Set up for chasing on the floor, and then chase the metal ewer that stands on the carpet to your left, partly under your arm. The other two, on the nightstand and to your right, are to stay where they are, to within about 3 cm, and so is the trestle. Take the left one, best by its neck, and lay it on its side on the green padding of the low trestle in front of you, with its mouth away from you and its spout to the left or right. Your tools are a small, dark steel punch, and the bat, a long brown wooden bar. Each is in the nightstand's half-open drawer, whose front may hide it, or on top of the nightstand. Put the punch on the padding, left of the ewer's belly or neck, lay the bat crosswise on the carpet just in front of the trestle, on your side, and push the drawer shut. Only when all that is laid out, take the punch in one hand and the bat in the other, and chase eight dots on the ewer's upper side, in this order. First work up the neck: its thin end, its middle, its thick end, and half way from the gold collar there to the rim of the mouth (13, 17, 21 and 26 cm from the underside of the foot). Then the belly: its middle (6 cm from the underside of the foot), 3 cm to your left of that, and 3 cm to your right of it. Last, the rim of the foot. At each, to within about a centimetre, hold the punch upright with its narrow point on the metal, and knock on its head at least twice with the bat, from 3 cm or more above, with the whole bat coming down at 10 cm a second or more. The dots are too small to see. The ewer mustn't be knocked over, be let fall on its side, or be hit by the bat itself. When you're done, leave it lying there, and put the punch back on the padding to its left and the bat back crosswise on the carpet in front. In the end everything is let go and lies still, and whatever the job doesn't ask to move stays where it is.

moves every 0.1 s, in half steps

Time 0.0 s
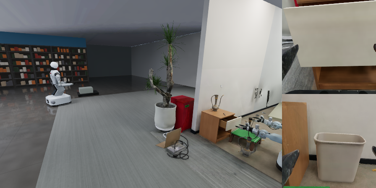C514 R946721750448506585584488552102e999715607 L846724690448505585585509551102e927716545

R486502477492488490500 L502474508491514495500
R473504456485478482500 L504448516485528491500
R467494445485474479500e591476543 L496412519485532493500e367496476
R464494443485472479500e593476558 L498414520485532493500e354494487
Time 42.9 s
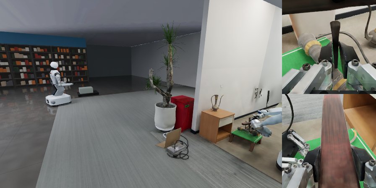C514 R928737733418552475470499596040e999666699 L933754734503524597600502496010e859691625

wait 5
L500502500
hold
hold
hold
hold
L500502500
L500504500
hold
hold
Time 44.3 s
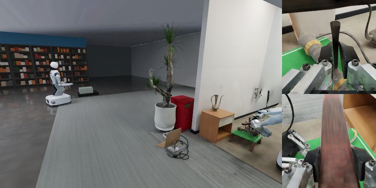C514 R928738733418552475470499596040e999666699 L933754734503523597600502496010e859691625

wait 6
R500506500
R502512501
R502514501
R502514501
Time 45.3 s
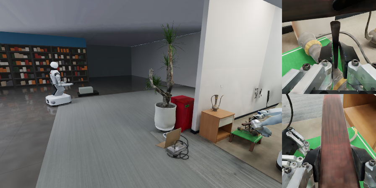C514 R929739733418552475470499596040e999667699 L933754734503523597600502496010e859691625

R500514500
R500516500502500501490
R500516500
R500516500
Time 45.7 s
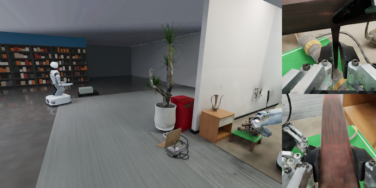C514 R929743733418552476470498595040e999668699 L933754734503523597600502496010e859691625

R500514500
R502516501
R500500500
R500500500500500500490
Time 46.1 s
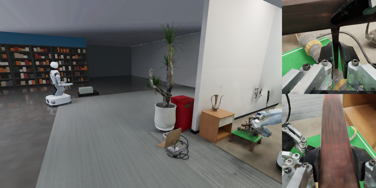C514 R928743733417551476470497595040e999669700 L933754734503523597600502496010e859691625

R503500499
hold
hold
hold
R503452499499500497490
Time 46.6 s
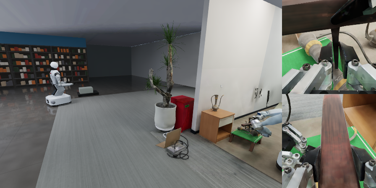C514 R929742733418552476470498595040e999668700 L933754734503523597600502496010e859691625

R504404500498500496490
R495442504
R491518499
R500574493
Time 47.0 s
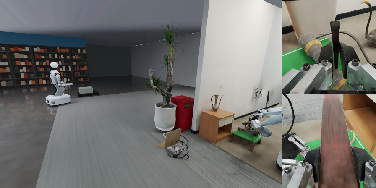C514 R928738733418552475470498595040e999665699 L933754734503523597600502496010e859691625

R501576498
R501486503
R502402501 Le502510489
R497436501e518488490 Le503512488
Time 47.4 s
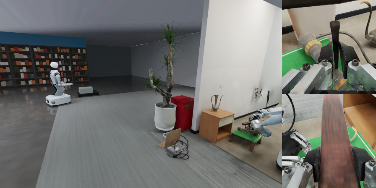C514 R929734734418552476471499596040e999665699 L933754734503523597600502496010e859692625

R488510500e494526494
R500576488
R503576499
R500486504
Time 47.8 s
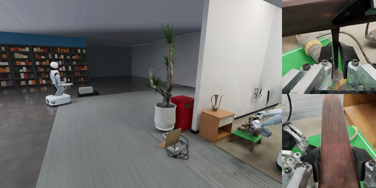C514 R928743733418551475470498595040e999670699 L933754734503523597600502496010e859692624

R501402503
R498436503
R490510501
R499574490
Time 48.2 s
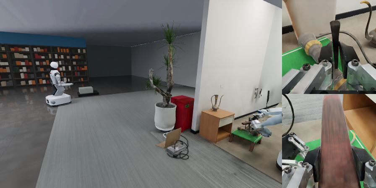C514 R928735733418552475470498595040e999667698 L933754734503523597600502496010e859692624

R502578497 Le502510489
R501486503e505508491 Le503512488
R501402503e525474489
R496406502 L500486500
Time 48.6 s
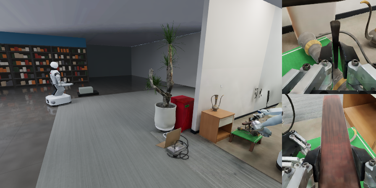C514 R929734734418552476471499596040e999668697 L933754733503524597600502496010e859693623

R491454499 L498470499
R489490507 L490466517
R482486526 L482464538505498499491
R473490542 L472478551507498500491e500500500
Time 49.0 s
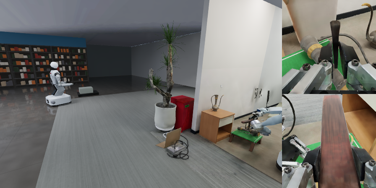C514 R926730736418552475470499595040e999668699 L931751736503524597600502496010e857692623

R471498548 L470490554506500501491e504506498
R482504534 L475504538
R490504520 L483508525
R498502508 L497512512
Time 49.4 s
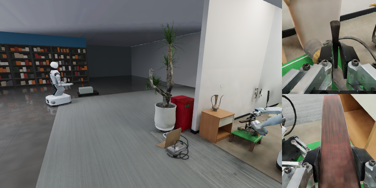C514 R924731742418552475470499595040e999671701 L928754742503523597600503496010e858693622

R496498502 L499510509
R497496501 L501502505
R498496499 L498500503
L496500502
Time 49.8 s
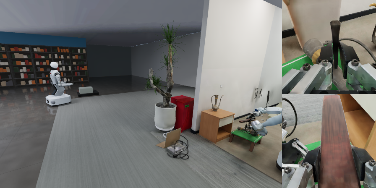C514 R923731742418552475470499595040e999672702 L928754742503522597600503496010e859694623

L496500502
L496500502
L496500502
L496500502
L496500502
L496500502
R502528501 L496498502
R502558501 L496498502
R504584498 L496498502
R503584499 L496498502
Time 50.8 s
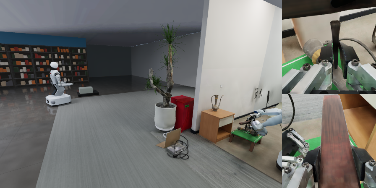C514 R923741741418551475469498595040e999674701 L928754742503522597600503496010e859694623

R503494502 L496498502
R503408502 L496498502
R500438504
R493516500e491522495 L498498503
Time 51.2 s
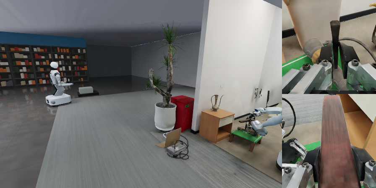C514 R923733742418551476470497595040e999672701 L928754742503522597600503496010e859694623

R501582491e480542490 L498498503
R504584498 L496498502
R502490504 L496498502e503510490
R502406504 Le503510490
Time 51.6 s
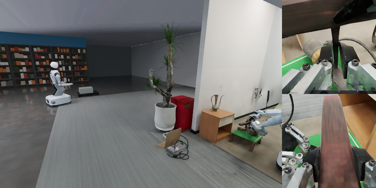C514 R924739741419552475470500596040e999677700 L928754742503522597600503496010e859694622

R500438504
R493516503
R502584492
R504586498
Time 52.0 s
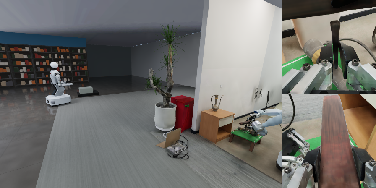C514 R923739741418551475469498595040e999676701 L928754742503522597600503496010e859695622

R503494502
R502408501e525478494
R498410503e522482495 L502484501
R492458502 L502470501
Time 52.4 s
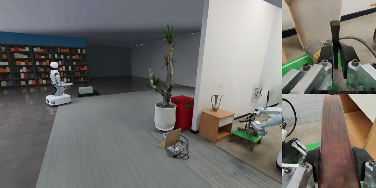C514 R923730742418552476470498595040e999675700 L927754742503523597600503496010e859694621

R493498508 L495464516504500498491
R485492526 L489468531
R474494543 L480486541505500499491e506504501
R476506548 L478496545e512510503
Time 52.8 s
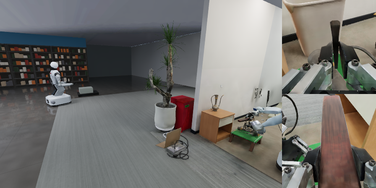C514 R920730747418552475469498595040e999676702 L924750748503521598600503496010e858693622

R485510533 L484512530
R492506521 L494516517
R498504511 L503518507
R498502503 L506516501
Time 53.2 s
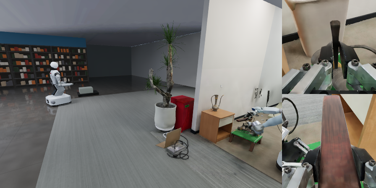C514 R918731750418552475470499595040e999677704 L922754751502521598600503497010e860695622

L507508500
L509500501
L507498500
L507498500
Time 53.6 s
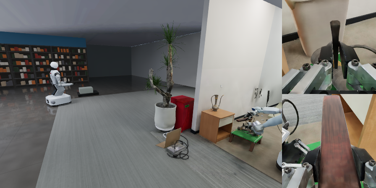C514 R918731750418552475470498595040e999677704 L922754751503520598600503497010e861696622

L507498500
L507498500
L507498500
L504498500
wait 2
L503500499
L502502501
hold
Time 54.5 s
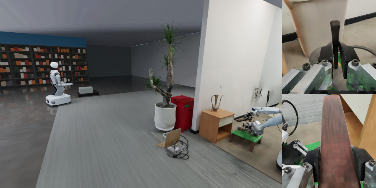C514 R918731750418552475470498595040e999678704 L923754751503520598600502496010e861696622

hold
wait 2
R501530503
R501560503
R503580499
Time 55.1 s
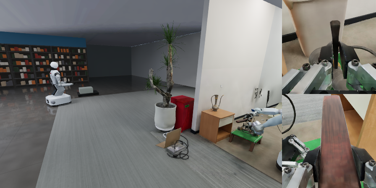C514 R918737751418552475470498595040e999679704 L923754751503520598600502496010e861696623

R504580498
R504490500
R504404500
R500438500
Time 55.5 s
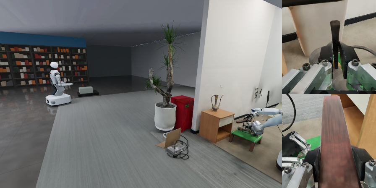C514 R919734751418552476471499596040e999679704 L923754751503520598600502496010e861696623

R491512499
R500578488e479538488
R505582496e478538487
R503486502
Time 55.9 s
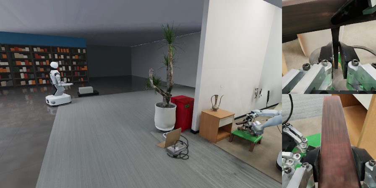C514 R918743750418552475470498595040e999683703 L923755751503520598600502496010e861696623

R503402502 Le502508492
R502436501 Le503508490
R494510499
R502578489
